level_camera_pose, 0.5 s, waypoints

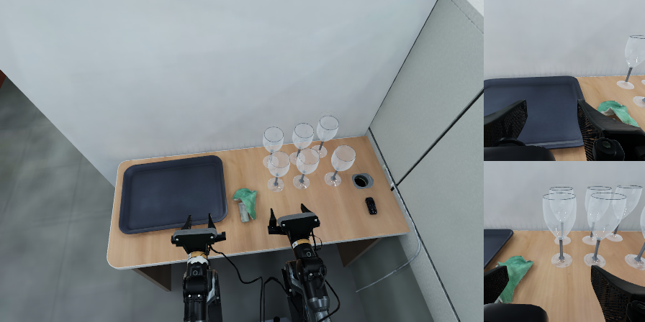R 129 904 381, -16 34 93, 99 3 16, 99. L -158 885 346, -6 25 97, 100 0 6, 58. Camera 1047, -2 84 54, 100 3 0
R532726345484534593599503516099 L461721336494525597600500506058

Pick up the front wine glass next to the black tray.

R529720360488523597599506510099 L473708350515512598564423499056
